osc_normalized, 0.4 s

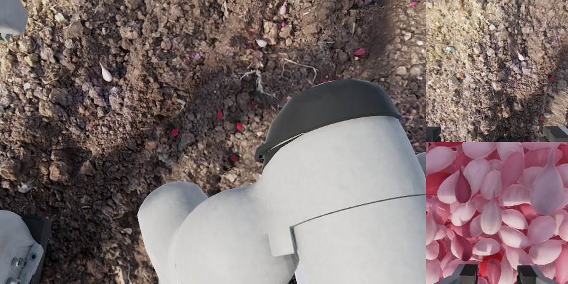R 76 -538 175, 0 3 -100, -54 -84 -2, 31. L 326 205 419, -2 0 -100, -1 -100 0, 78. Camera -9 -225 1161, 26 3 -96, 13 -99 0

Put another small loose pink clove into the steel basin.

[0.316, 0.149, 0.255, -0.006, 0.003, 0.004, 0.20, 0.000, 0.000, 0.000, 0.000, 0.000, 0.000, -1.00]
